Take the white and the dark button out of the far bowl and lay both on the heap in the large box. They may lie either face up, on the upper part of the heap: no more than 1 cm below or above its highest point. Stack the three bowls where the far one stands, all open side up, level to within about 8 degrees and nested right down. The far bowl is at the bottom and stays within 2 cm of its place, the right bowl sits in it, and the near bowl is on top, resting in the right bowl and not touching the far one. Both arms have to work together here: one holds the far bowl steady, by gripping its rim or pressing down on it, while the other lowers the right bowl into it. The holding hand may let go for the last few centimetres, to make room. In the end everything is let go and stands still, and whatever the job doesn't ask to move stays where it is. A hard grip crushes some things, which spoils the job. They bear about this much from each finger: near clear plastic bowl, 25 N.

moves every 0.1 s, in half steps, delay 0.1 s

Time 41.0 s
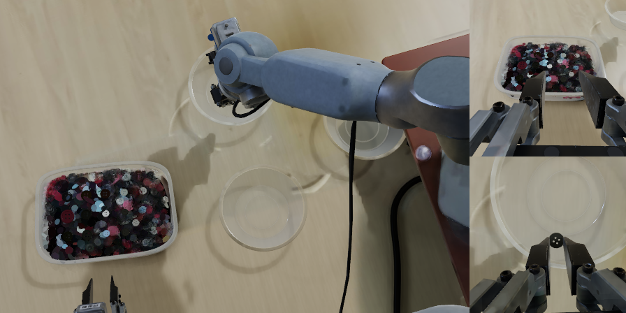C574 R500839368492599515594502534014e572716319 L449801282489557581599500514031e465722138

R501494511
R501494511
R499496508
R501498504
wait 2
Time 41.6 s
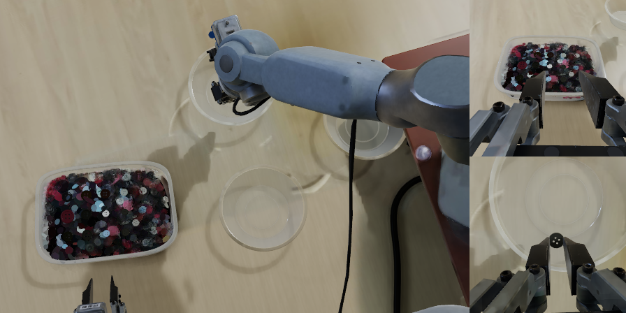C574 R500838369492598516594502533014e572716319 L449801282489557581599500514031e465722138

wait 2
R480498477502492501500
R460498456503484503500
R451500438503478503500
R451502436503478503500
R449502435503478503500
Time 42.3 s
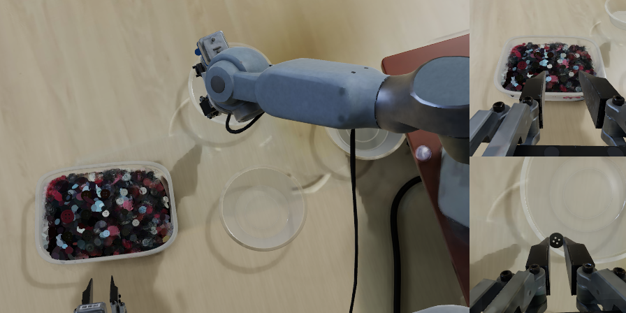C574 R493837362489598518590502543014e572715319 L449801282489557581599500514031e465722138

R449504435501480503500
R450504434501480503500
R452504434503478503500
R454504435503478503500
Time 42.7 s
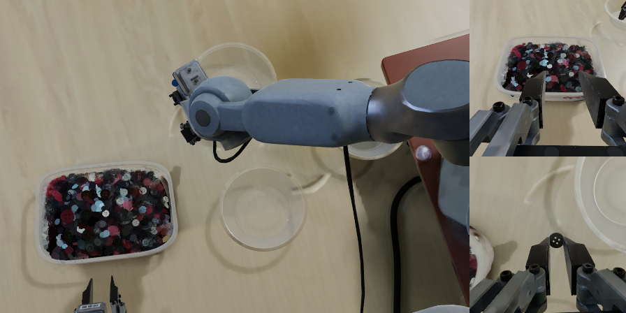C574 R483837352484597519583503555014e570716319 L449801282489557581599500514031e465722138

R452504432501478503500
R452504432501478503500
R454504435503480503500
R454504435503480503500
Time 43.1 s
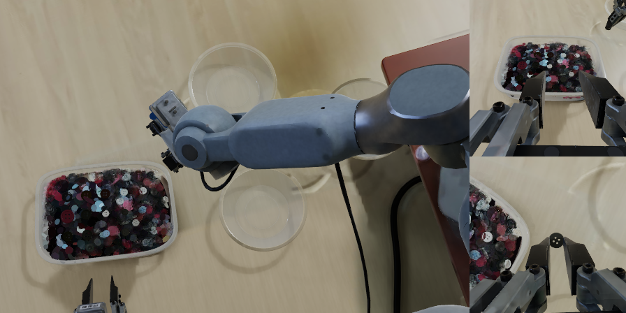C574 R474837340479596519574503567014e566716318 L449801282489557581599500514031e465722138

R452504432501478503500
R454504435501478503500
R455508437503478503500
R457512438503478503500
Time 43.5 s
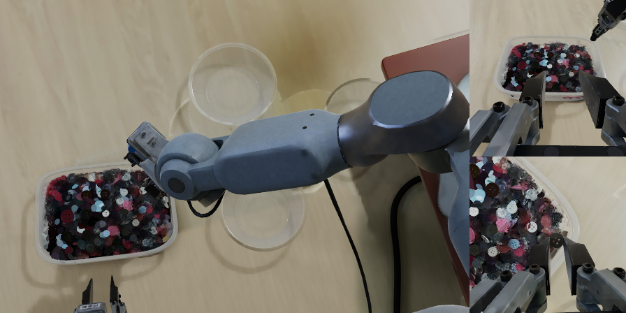C574 R464837329474595518563503577014e561718317 L449801282489557581599500514031e465722138

R462514442503480503500e479522481
R478510464502488501500e490520486
R490524474
R492530487
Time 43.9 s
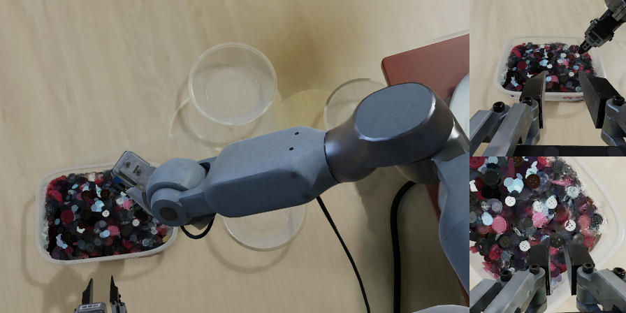C574 R458839321470594517554502584014e558720314 L449801282489557581599500514031e465722138

R495534488
R499530491500498500500
R497524491
R497518491
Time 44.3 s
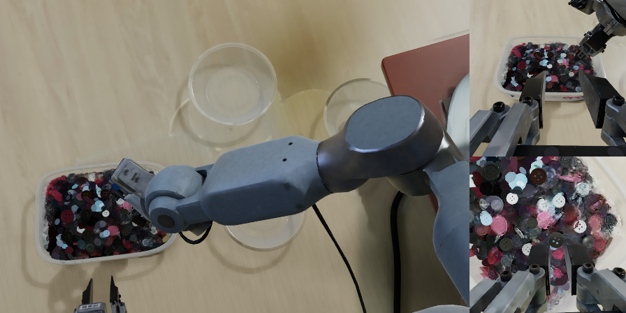C574 R457844320470594517554502584014e556724311 L449801282489557581599500514031e465722138

R497516489
R497516489
R497518491
R497516491
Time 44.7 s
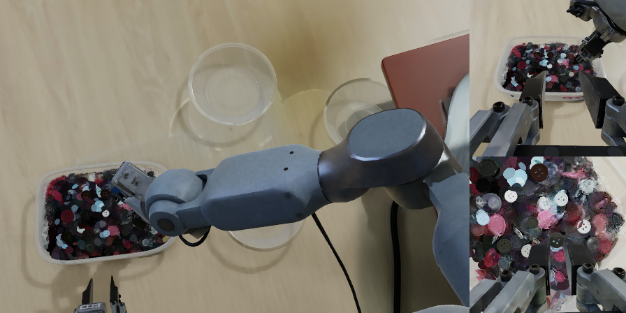C574 R456847319470594518553501585014e557729308 L449801282489557581599500514031e465722138

R499510491
R498504493
R498502493
R498502493
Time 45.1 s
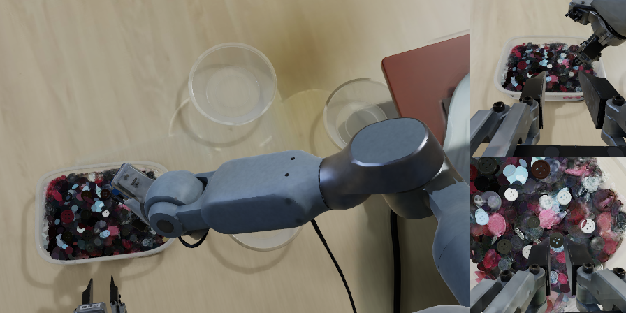C574 R456848319470594517554502584014e557731306 L449801282489557581599500514031e465722138

R499502496
hold
hold
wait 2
R500500500500498500514
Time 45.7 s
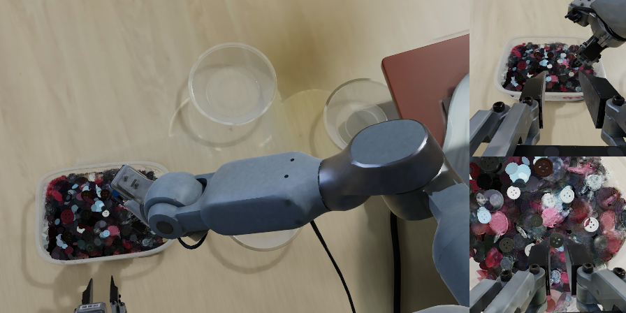C574 R456849318470594517554502584014e557732306 L449801282489557581599500514031e465722138

R500500500500498500510
R500500500500500500507
hold
hold
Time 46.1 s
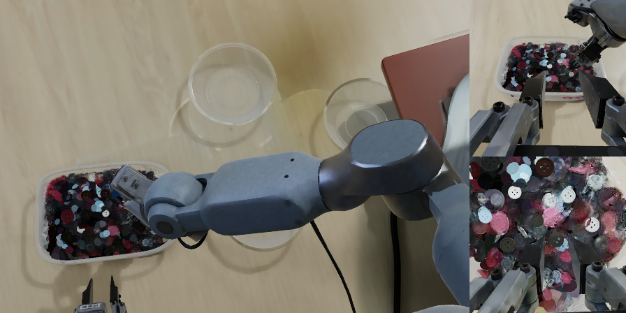C574 R456849318470594517553502585023e558731306 L449801282489557581599500514031e465722138

hold
R506470502500500500508
R512440502500500500508
R509424505499498502505
R530448505503496497500
R555472511507494492500
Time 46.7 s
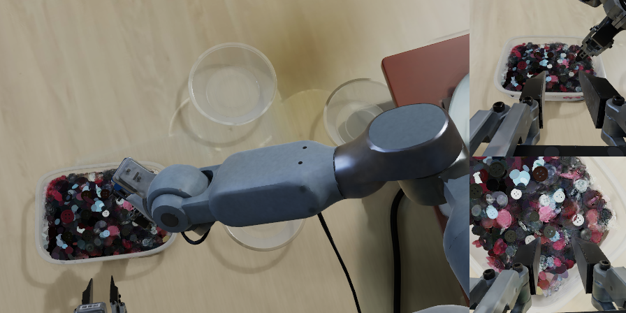C574 R459839319471594517553501585031e563728310 L449801282489557581599500514031e465722138

R570486512506494489500e534464532
R570492512507494490500e530460531 L509510526496498494500
R570494516509494490500 L517522552490498491500
R574500511506494489500 L522518570492498487500
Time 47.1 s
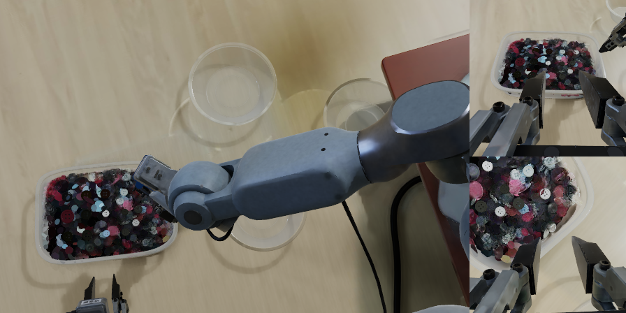C574 R473836322477595521550493587031e569722316 L450803285490560579599498514031e465725140

R544500506502496494500 L513510544496498492500
R541498509504496495500e509468518 L513510544498498493500
R558498510507496492500e514460521 L519524552491498489500e485552554
R576500518508494488500 L520520567492498487500e478560569
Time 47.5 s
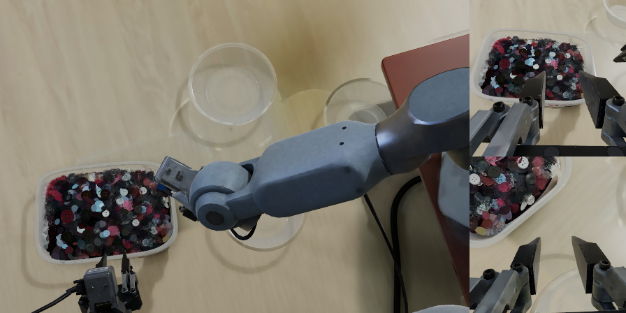C574 R484836323481595523547488587031e574718318 L453807295493565576598491516031e465736149

R546500508504496495500 L513510544496500494500
R544500508504496495500 L514514542496498492500
R560498511505496491500e516468516 L521524553491498489500e482542563
R577500514506496489500e518460516 L520522567492498487500e471546579
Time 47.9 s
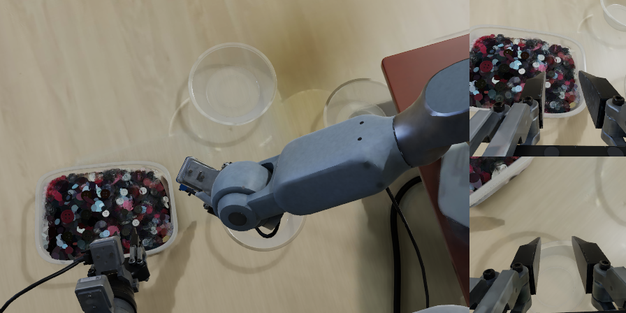C574 R495837326486595526544482588031e579713321 L457811304497570572597485519031e463745160

R545498510504496493500 L511510544496500494500
R546500508504496493500 L512514542494498494500
R560500511507496492500 L521524553491498489500e480532569
R577502514507496490500e520466511 L522522570492498487500e452526583
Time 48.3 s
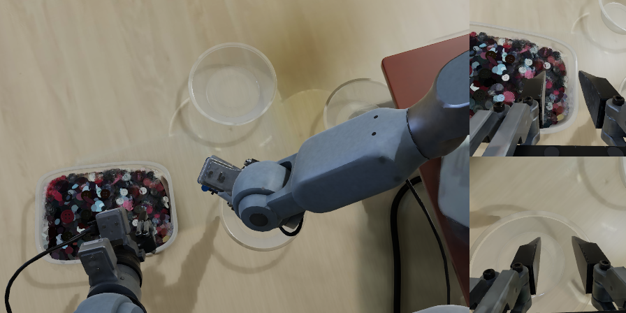C574 R506837328491595530540476589031e581708323 L460815314501574568596479521031e459752172

R546500506502496494500e498466512 L508516540494500494500
R544498508502496494500 L512514542496500494500
R557498512507496492500 L520524550490498491500e456510572
R576502512507496490500 L521524566491498489500e450508589
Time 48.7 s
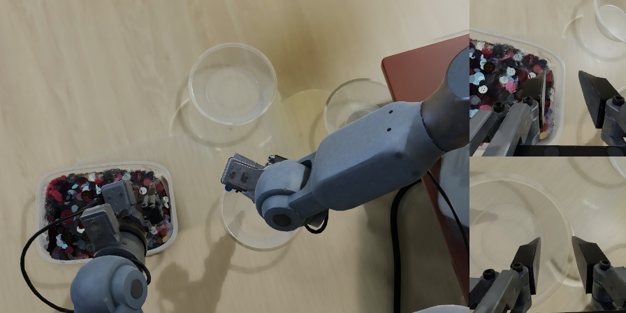C574 R518837331495594533536471589031e584703325 L463818324506577564593473524031e453756185

R546500506502496494500e499474508 L507514542496500494500
R546500508502498494500e495470509 L511518539494500494500
R556496514507494492500 L517524552490498491500e483504574
R576500512507494490500 L520522567491498489500e477502591
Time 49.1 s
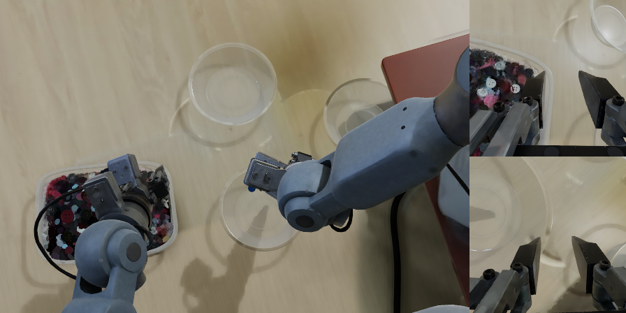C574 R529837333499593536532466588031e586699326 L467822334511580560591468526031e447757198

R547500505502498492500 L508514540494500494500
R544500506502498492500 L506518540494498494500
R557500512507496492500e503480505 L519526552490498491500e491496575
R577502514507496490500e507478504 L521524566489498488500e488490591
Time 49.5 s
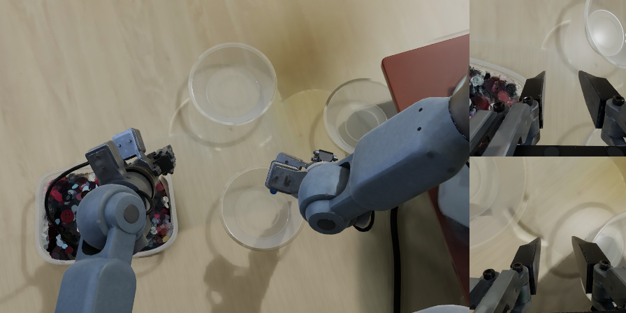C574 R540837335504592539528461588031e589696326 L470826344516582555588463529031e445758212

R546500506502496492500 L506514540493498496500
R546498506502498494500 L509518538494498494500
R560498511504496493500 L521526551491498489500e493484573
R572502511505496491500 L516522560491496489500e487476586
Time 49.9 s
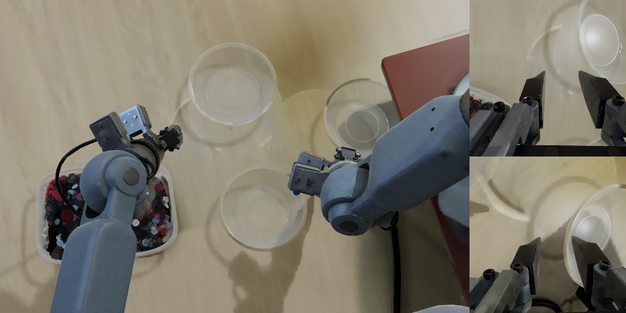C574 R551837338508590543523457587031e590694326 L474830354521584551585459533031e445756225

R544500506504498493500e499490502 L502516540493498496500
R518500502e486490504 L505516529493500496500
L512516529494500494500e490480549
L509512530496498494500e484474550
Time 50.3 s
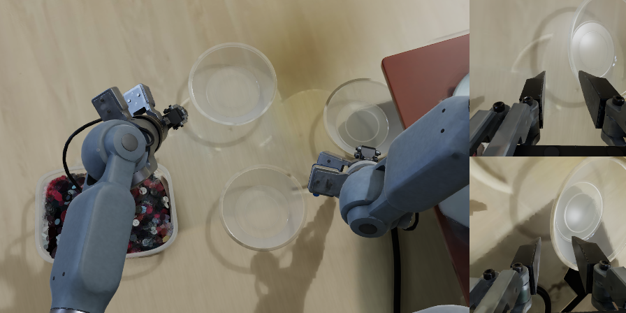C574 R559838339511589545521454586031e591692326 L477833362525585547582456536031e444753238

L500512525496500499500
L503510518497500497500
Re486490504 L506506514
Re484490503 L504506514497500497500e482476530
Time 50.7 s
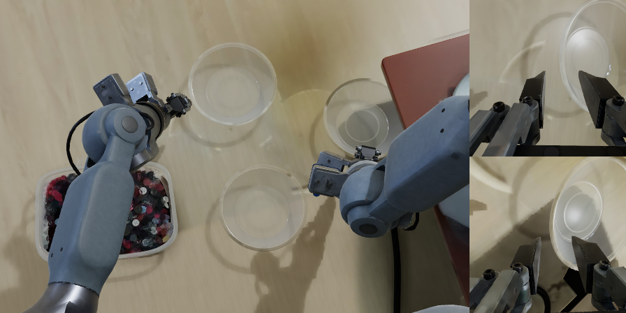C574 R559838339511589545521454586031e591692327 L478835367527585545580454538031e443749245

L504506514e476472534
L493506515497500501500
L501508511
L504504508
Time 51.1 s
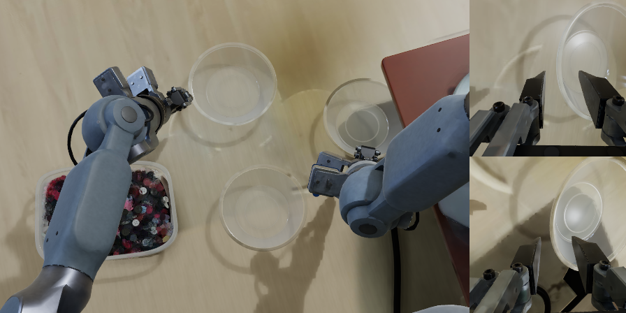C574 R559838339511589545520454586031e589691327 L478836369529585544579453539031e440746250

Le488488511
Le487488508
L496502501
hold
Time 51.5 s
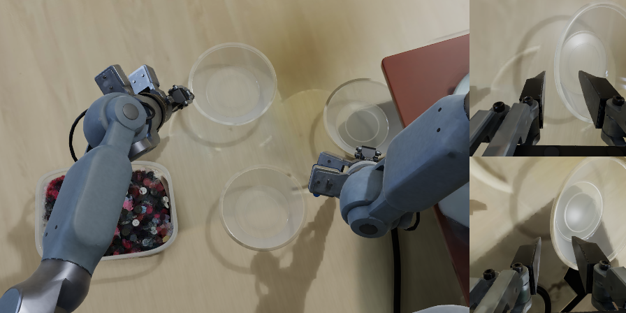C574 R559838339511589545521454586031e589691327 L479836370529585543579453539031e440744252

hold
hold
hold
R503520511 L510518514
R505542523 L519536527
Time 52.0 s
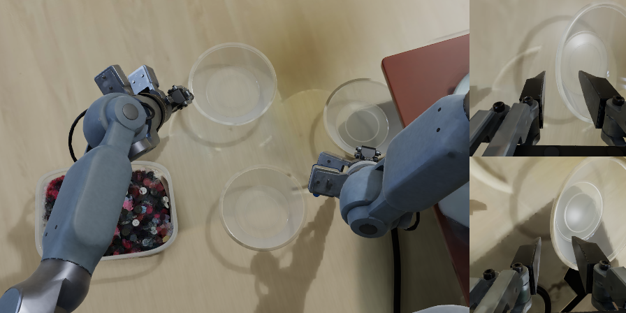C574 R559838339510589545521454586031e589692327 L479837371529585544579453539031e440744253

R509544526500500500495 L516540522
R508534521500500500495 L503536516e517480539
R507524517503500499492 L499530510497498501495e508478534
R505520512503500499492 L498524508499500504495
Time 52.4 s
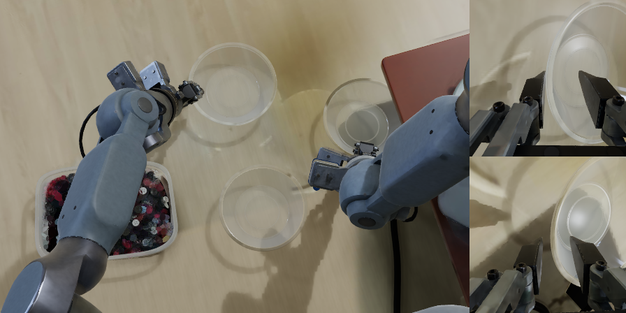C574 R560845343510589544521454587026e587696326 L483844375530585544579452539030e446742260

R504516508500500500492 L498518506499500502492
R504512508500500500493 L499514504499500502492
R504506506 L498510506499500502492
R502504501 L501508504500500500492e501486517
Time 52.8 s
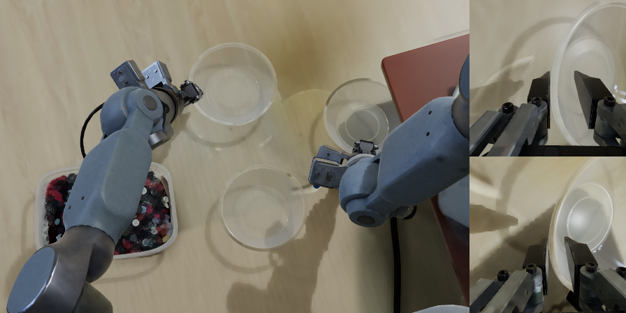C574 R560848345510589545521454586016e587698326 L483847376529585543579453539021e448740264

R500502500500500500494 L499504502500500500492e494488511
R500502500500500500495 L490504499501502504492
R502502501500500500495 L494502500499500502493
R500502500500500500495 L496502499500500500495
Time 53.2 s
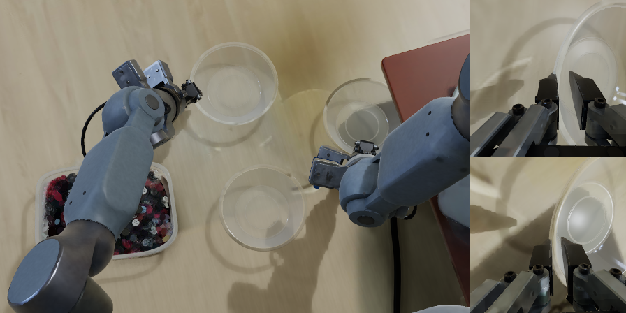C574 R560848345510589545521454586009e587698326 L484848377529585544579453539011e448739266

R500500500500500500495 L498500499500500500495
L498500499500500500495
L500500500500500500495
hold
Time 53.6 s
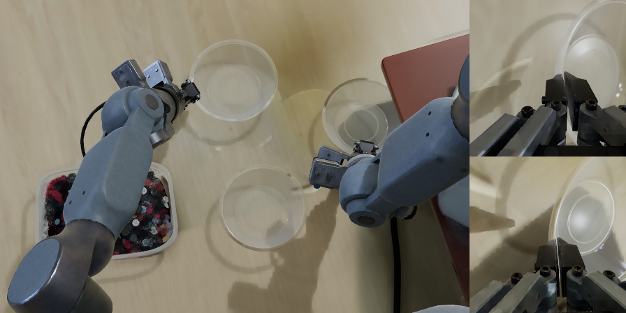C574 R561848345510589545521454586003e587698326 L484847377529585544579453539004e448739266

hold
R500500500500500500506
R496490501 L499502497500500500506
R494480500
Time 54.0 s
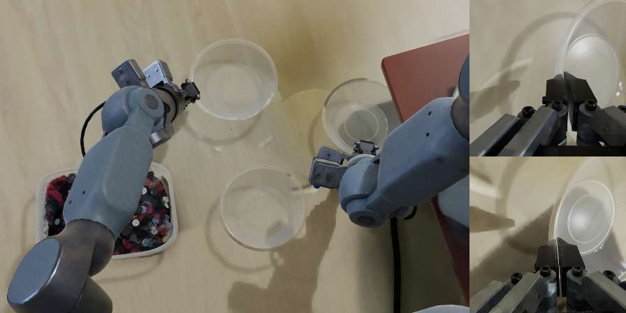C574 R560848345510589545520454587003e587698326 L484847377529585544579453539003e448739266

R491472501
R493474502
R493478502
R496482501 Le491488508
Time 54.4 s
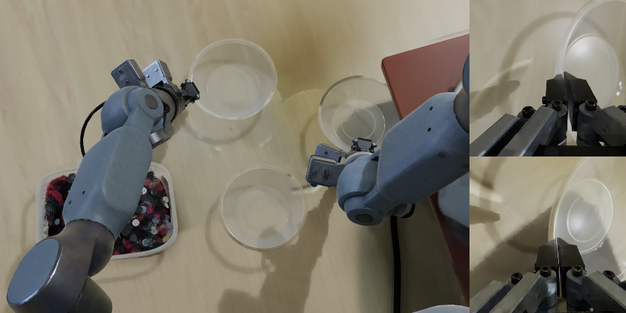C574 R559844344510589545520454587003e587695327 L483847377529585544579453539003e448739266

R496484501 Le491486510
R496484501 L496500501
R495484503
R497486503
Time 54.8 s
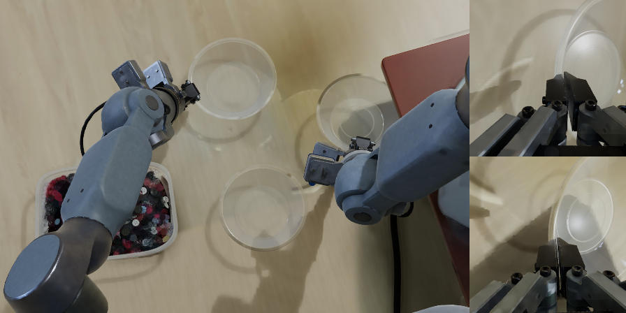C574 R558841344510589545520454587003e587692327 L484848377529585544579453539003e447737267

R499490502
R501496503
hold
hold
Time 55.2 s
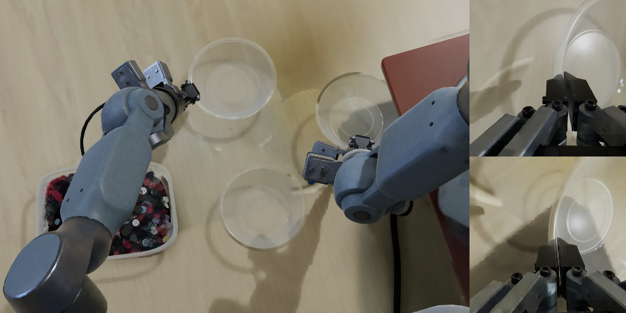C574 R557840344510589545520454587003e587691327 L484848377529585544579453539003e447737267

hold
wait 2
R475484511502488501500
R450468518502476501500
R446468516501476503500
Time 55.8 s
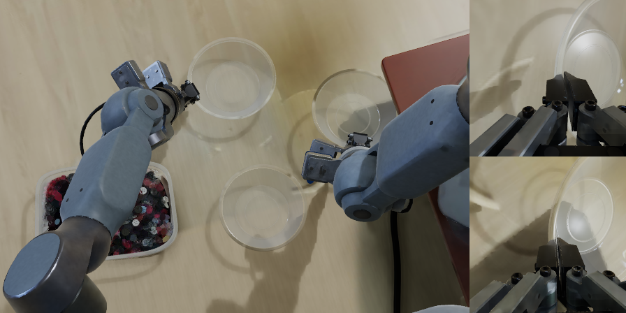C574 R554837346507589546516454587003e586690327 L483848377529585544579453539003e447737267

R449474521499474502500
R445478527500468500500
R460484525502478501500 Le495490509
R466492533502478501500 Le494488511
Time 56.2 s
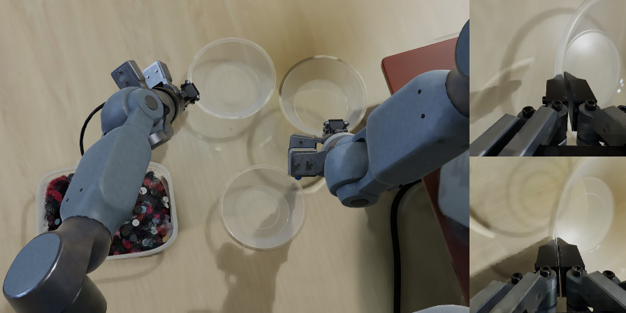C574 R543832350497589546499454589003e581683329 L483848377529585544579453540003e447737267

R457498541501468498500
R447494554503464499500
R448496557503464499500e489494501
R453498556503464499500e500502500
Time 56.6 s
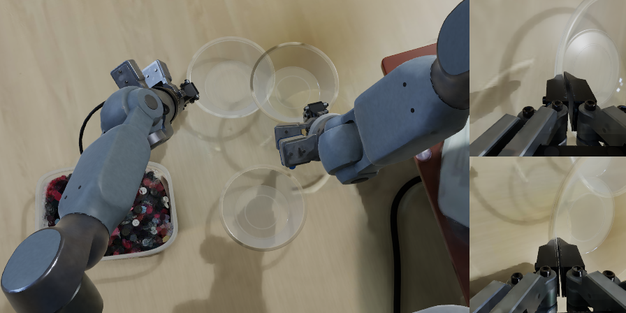C574 R533832358486589544478454586003e575680329 L483847377529585544579453539003e446736268

R451498554502466501500
R450500551500464500500
R449500553500464500500e490510499
R458516545503474499500e501534498 Le495488509
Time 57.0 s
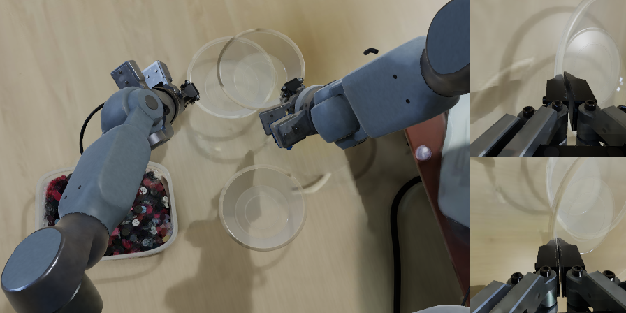C574 R522832368475589538456454577003e572681329 L483848377529585544579453539003e446735268

R462538526502486501500 Le495488509
R468550496499492502500
R476546490
R484538491e511548493
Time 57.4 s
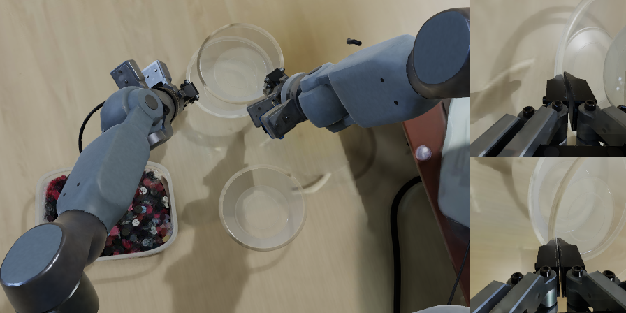C574 R516838372471588536449453572003e571688328 L483848377529585544579453539003e445734269

R486528491e519542493
R493516496
R497508497
L500500500500500500514
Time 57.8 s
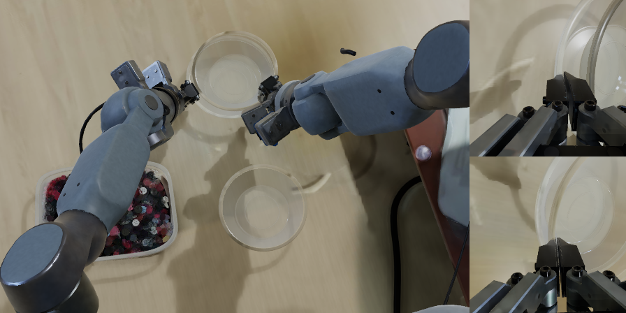C574 R513842372471588536448453572003e572694327 L483848377529585544579453539003e445734269

R499502496 L500500500500500500513
R499502496 L502498501500500500509
R499502496
R499502496
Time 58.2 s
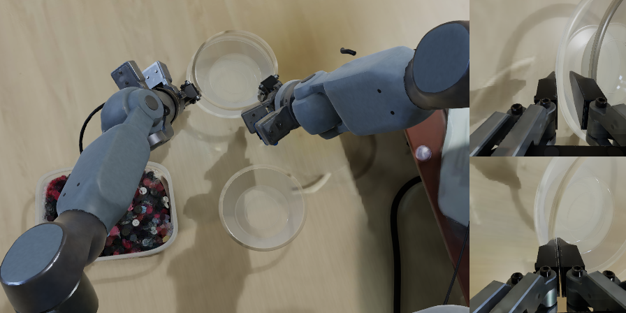C574 R513842372471588537448453572003e572695327 L483848377529585543579453539014e445734269

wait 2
L492478491
L485458481
R496504499 L482446471501500498505
R492508498e514518496 L493442464501502498505
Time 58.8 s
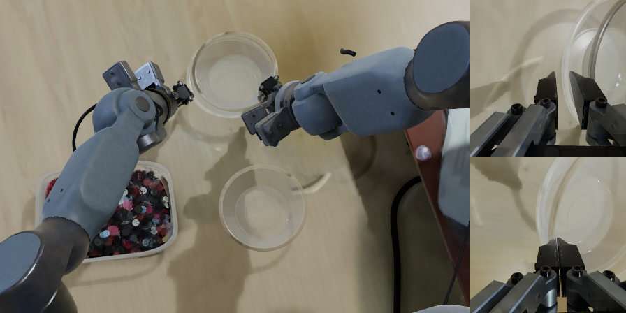C574 R513843371471588536448453572003e573695327 L479843374528586543579454540015e437733265

R490508497e516522497 L491444457501504498514e429478458
R494506500 L490446459501502498512e435476460
R495504503 L487454462502502501508
R499502504 L498470479
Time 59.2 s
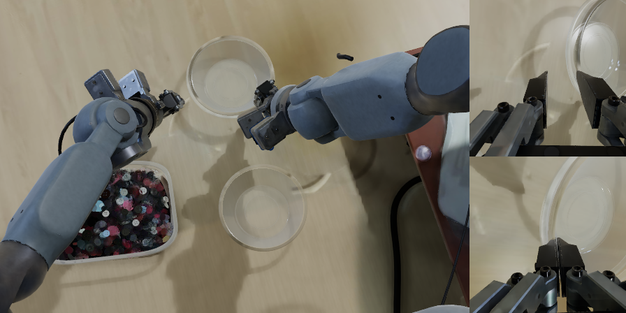C574 R512844370470589536448454572003e574698326 L475832366528586543579454540028e424729257

Re513512498 L500476481501502498512
Re518512497 L494478479499500497512
R503500503 L490480480500500500508
L495484482
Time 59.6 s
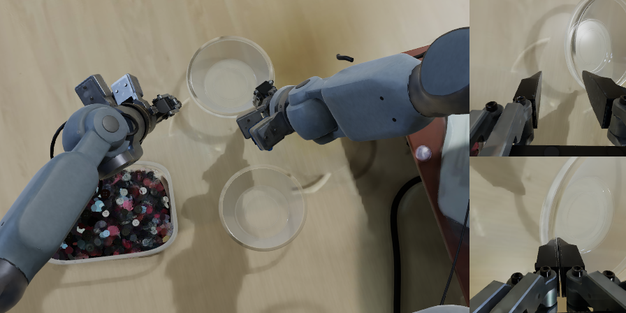C574 R511845370470588536448454572003e576699326 L473827362528585544579454540039e418726252

L500486485
L497488489
Re518512497 L497490491
Re518514497 L497492491
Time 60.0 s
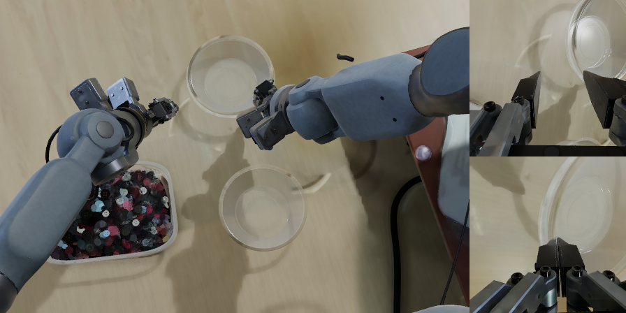C574 R511844370471588536448453571003e576699326 L472824359528585544580454539040e415725250

L497492491
L497492491
L499496496e492490499
Le497492503
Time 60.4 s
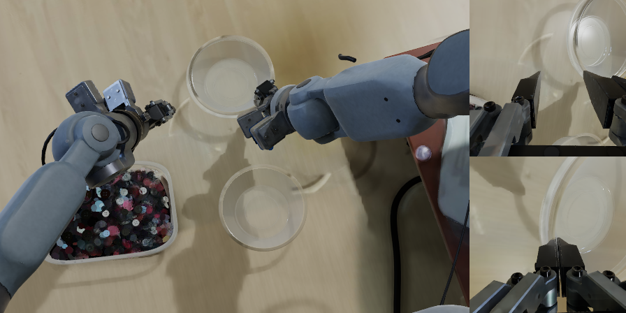C574 R512845370471588536448453572003e578700326 L471823358528585544579454539040e414724248

hold
hold
hold
hold
